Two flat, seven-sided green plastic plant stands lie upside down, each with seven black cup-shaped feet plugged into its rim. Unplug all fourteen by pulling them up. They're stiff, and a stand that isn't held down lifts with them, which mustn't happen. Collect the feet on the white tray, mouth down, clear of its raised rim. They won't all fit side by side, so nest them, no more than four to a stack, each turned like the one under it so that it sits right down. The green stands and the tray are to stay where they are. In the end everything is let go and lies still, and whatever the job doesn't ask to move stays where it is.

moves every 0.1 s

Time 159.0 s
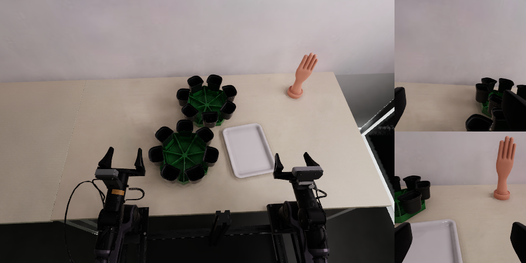C560 R584698339496514599600501504100 L436687340509491599599491490100

R497490502497498499460 L501495504496501501495
R495480505494497498460 L502490507493501503495
R489471512490494496460 L504486514489502504500
R486468519486492495460 L506484519486503505500
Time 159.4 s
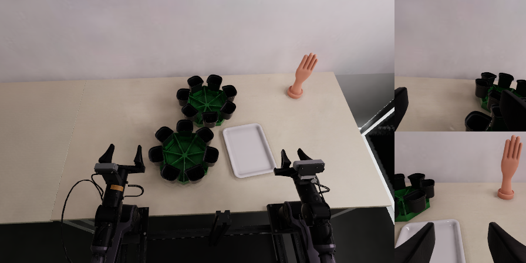C560 R582692341492521597600501508045 L437685343510500599599491490096

R487474518487493495460 L506487517487503506500
R484480523487492495464 L507492520486503507500
R481485528485491494479 L509496523485504507500
R483489526487492494500 L508498521487504506500
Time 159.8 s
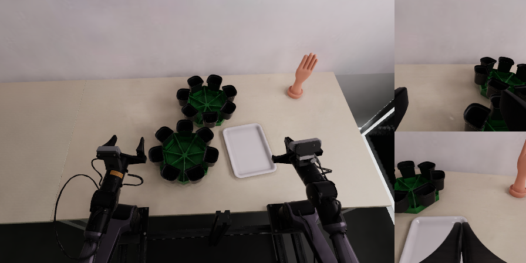C560 R577684349485537592599498517000 L439683349513517598599495487096

R482492528487492494500 L508499521487504506500
R479495531487491495500 L509501523487504507500
R478496532487491495500 L510502523487504506500
R477498533488491495500 L511502523487505505500
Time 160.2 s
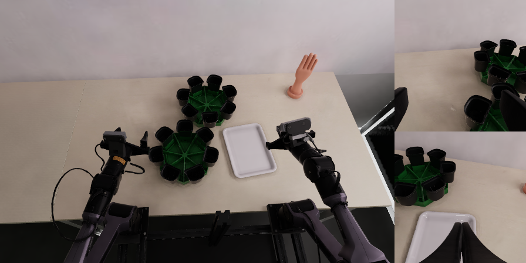C560 R571682359479550584596496526000 L442684356515532593599500484096

R476501534489491495500 L511503523487505505500
R475503536489491495500 L512504523487505505500
R481503526492493496500 L510503517491504503500
R481504526492493496500 L511504518491504503500
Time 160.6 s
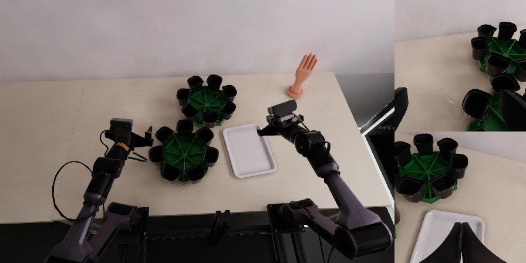C560 R564683370475561575594495535000 L445685363517545588598503479096

R478507529492493496500 L513505522490505504500
R475506535492492496500 L515506526489506504500
R481505526494494497500 L512504519492505503500
R481506526495494497500 L514506520491505503500
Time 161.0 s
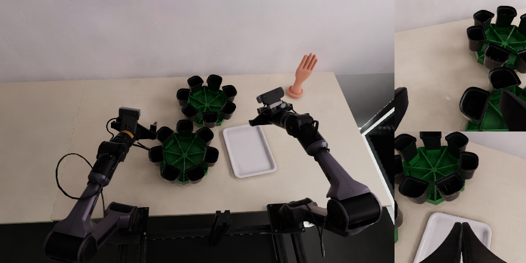C560 R557685379472568568591495542000 L449688370519556580596505473096

R479508529494493497500 L517508524490506504500
R475509534494492497500 L520507529489507504500
R481508525495494497500 L515506522492505503500
R481509525496494497500 L517506523492506503500
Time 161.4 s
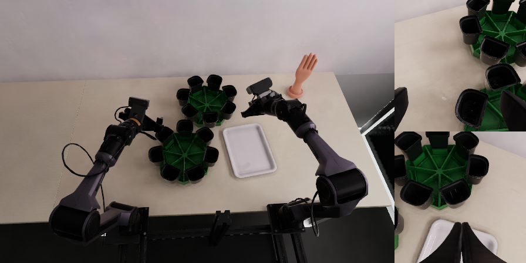C560 R550688389470572562588496548000 L454691378521566572594506467096

R479510528496494497500 L521507526492507503500
R476511534496493497500 L525509531490508504500
R481510525497494498500 L519507523493507503500
R481511524497494498500 L520507523493507503500
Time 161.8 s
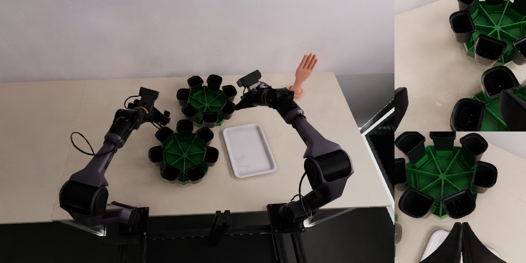C560 R544691399468575557585495553000 L460695386523573564591507460096

R479513526497494498500 L523508525493508503500
R475515531497493498500 L527509529492509503500
R481513523498494499500 L521507521494507502500
R481515522498494499500 L522509520495507501500
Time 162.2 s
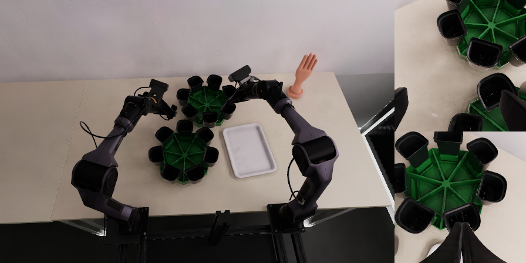C560 R538695408466577553581496558000 L466698395525579557588507452096

R479518524498494499500 L525511522495508502500
R476521528497493498500 L529513526494509502500
R481517520498494498500 L522510519495507502500
R482520518497494498500 L522513517495507501500
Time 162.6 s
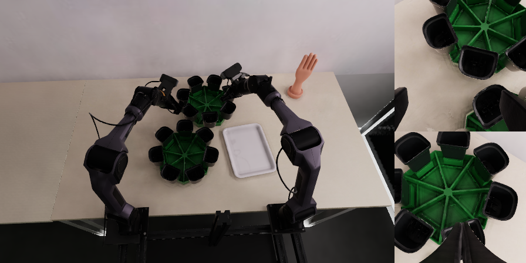C560 R531702416464579549578496563000 L473702402527582550583506445096

R480523519498493499500 L525516517494508502500
R476528522497492499500 L529520520494509502500
R482523515497494499500 L523516514495507501500
R483526511497494498500 L522518511495507501500
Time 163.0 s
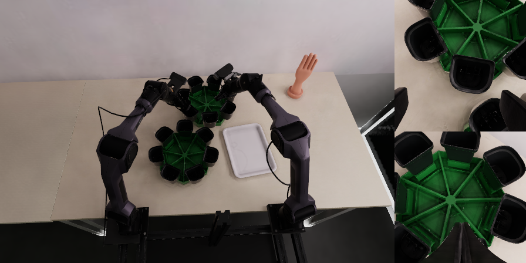C560 R525710422462581544574498567000 L480709408528586542579504439096

R483527509497494498500 L522520510494508501500
R482527510498494499500 L522521509494508501500
R484526508497494499500 L520520507495507501500
R489517505498496499500 L514512504496505501500
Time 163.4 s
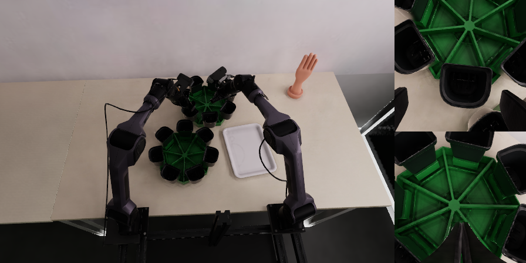C560 R520719425461583540570499571000 L486716411529589535574502433096

R491513502499496499500 L512509503497504500500
R492512501499497499500 L511508501498504500500
R492512502499497499500 L510508501498503500500
R493511501499497500500 L510507501498503500500
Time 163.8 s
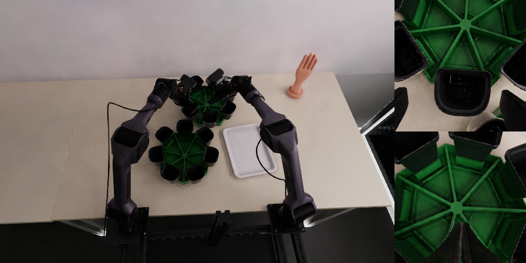C560 R518723426461584538569499573000 L488719412529590532572501431096

R494510501499497500500 L509505501498503500500
R494509501499497500500 L508505500498503500500
R494508501 L508505500498503500500
R494509500499498499500 L508505500498502499500
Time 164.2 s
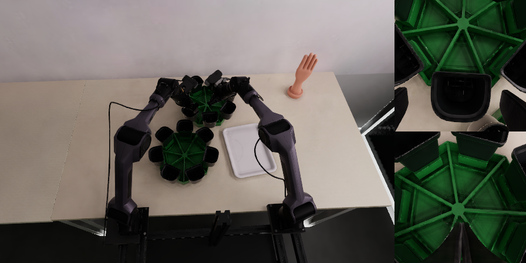C560 R517726427460584537568500574000 L489722412529591530571500429096

R495507500 L508503500
R497504499 L506501499
R499502499 L505499499
L505498499
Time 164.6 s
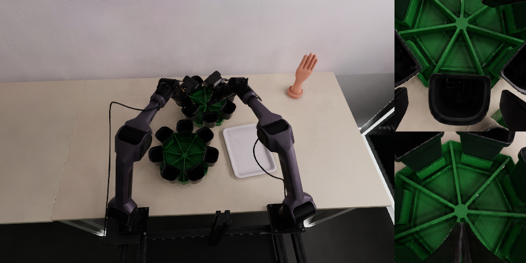C560 R516727426460584536567500574000 L490723412529591529571500429096

L505498499
L505498499
L504499499
L502500499
hold
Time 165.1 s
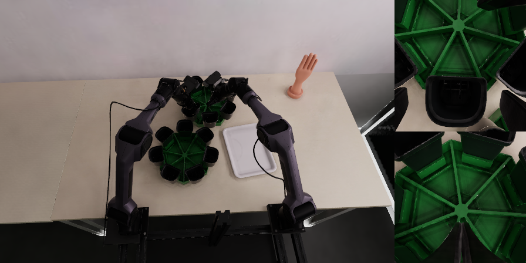C560 R516727426460584536567500574000 L491722412530591529570499429096

hold
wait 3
R499505504 L500506500500501501500
R497510507 L500511499
R493520510 L500520499
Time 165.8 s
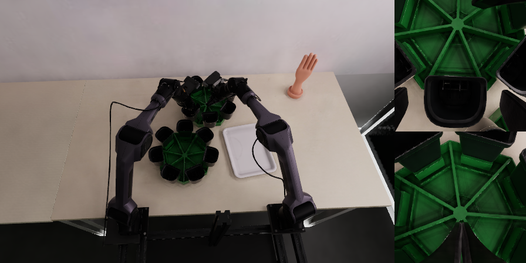C560 R515729428460584536566500575000 L491724412530591528569499428096

R489527511 L500527500
R488529511 L500528501
R488527510 L500525502
R490522509 L500519502
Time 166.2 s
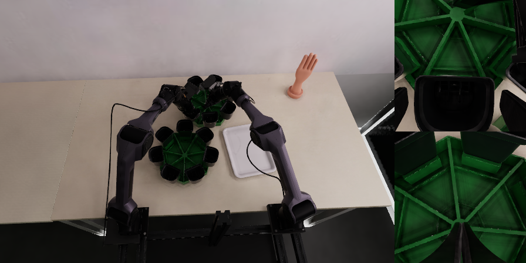C560 R511739431459584535565500576000 L491732411530591527569499428096

R492517508 L500514502
R494513507 L499509502
R495511505 L499506501
R498512504 L499503501
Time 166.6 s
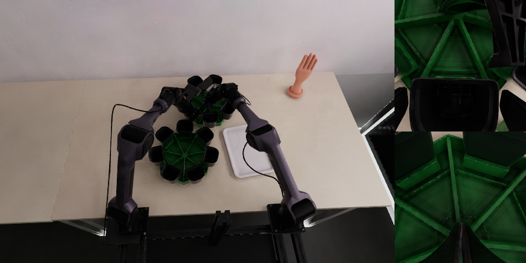C560 R508744433459584535565500576000 L491734412530591528569499428096

R499515502 L499502501
R501518500 L499502501501499500489
R502521500498501499500 L499502501501499500489
R504529496496501498500 L499502501501499500467
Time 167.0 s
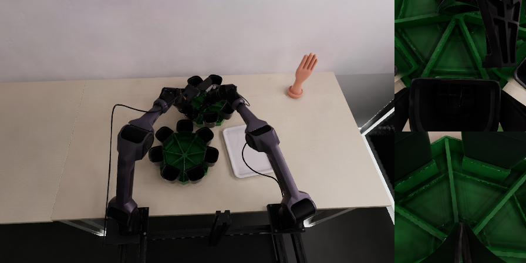C560 R508745434459583537565499576000 L491735412530591528569499428080

R506537491493501497500 L499500501500500500472
R510547484489500494500 L499499500500500500484
R514557478486500492500 L499499500500500500484
R513555478486500493500 L499493501501500500484
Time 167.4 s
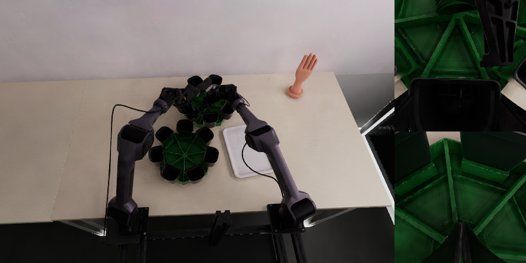C560 R507745435459583538566498576000 L491735412530591528569500428074

R512553479487500493500 L499487501502500499490
R512553479487500493500 L500478501504500498490
R512553479487500493500 L500471502505500498490
R512553479487500493500 L500467502506499498490
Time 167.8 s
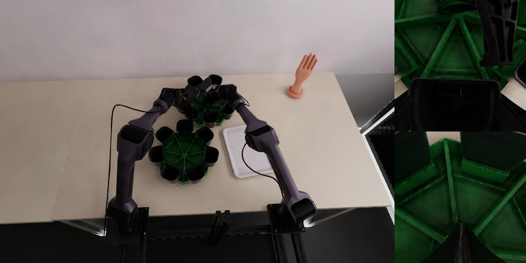C560 R507745435459583537566498576000 L491735412530591529569500428074

R512553479487500493500 L500467502506500498490
R513553480487500493500 L500464502506500497490
R513553480487500493500 L500463503507499497490
R513553480487500493500 L500462503507500497490
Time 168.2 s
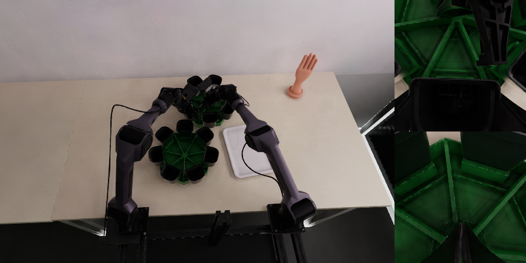C560 R507745434459583537565498576000 L491731411531590531569501428074

R514552480487500493500 L501462504507499497490
R514553480487500493500 L501471503505500498490
R514553480487500493500 L500482502503499499490
R514553480487500493500 L500485501
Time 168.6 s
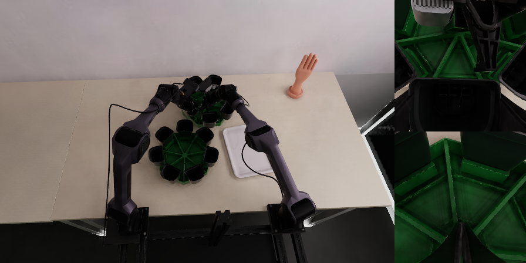C560 R507745434459583537565498576000 L491724412533588535570503428074

R514553480487500493500 L500486500
R514553480487500493500 L500488500
R513553480487500493500 L500490501
R514553480487500493500 L500491501
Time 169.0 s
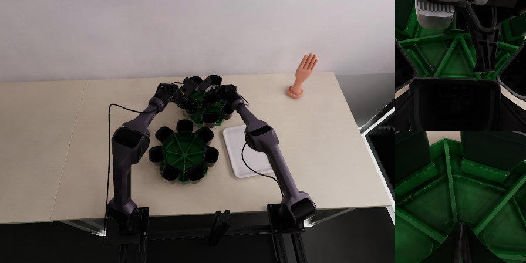C560 R507745434459583537565498576000 L491722412533587536570503429074

R514553480487500493500 L500491501
R514553480487500493500 L500492501
R513552480487500493500 L500493501
R514553480487500493500 L500495500
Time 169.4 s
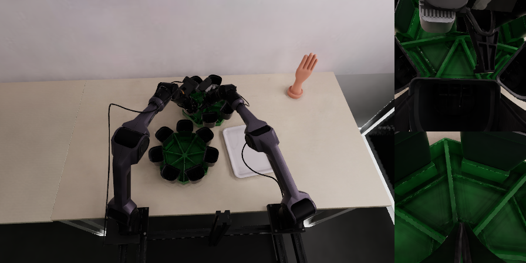C560 R507745434459583537565498576000 L491721412533587537570503429074

R514553480487500493500 L500498500
R514553480487500493500
R514553480487500493500
R514553480487500493500
R512541484489501495500 L500496499
R509529488491501496500 L500491499500500499490
R508518491493501497500 L500488499
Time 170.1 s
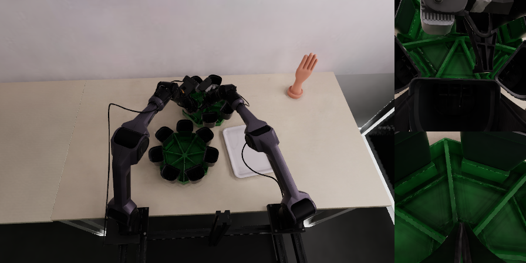C560 R507745434459583537565498576000 L491719412533587537570504429074

R506508494495501498500 L500486499
R506495495497501498500 L496483495495498496490
R505481497498501499500 L492481491491497493490
R504477498 L490483490490496492490
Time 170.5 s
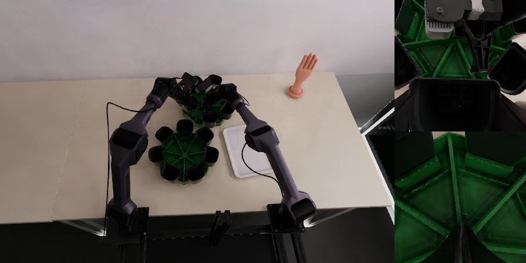C560 R508743433460585534564500576000 L490713410535588533570498429074

R505470499496506505500 L489490489488495489490
R507469499493511510500 L490497488486494486490
R511474498489515513500 L494501488485495484490
R512474498488517516500 L497504487485495483490
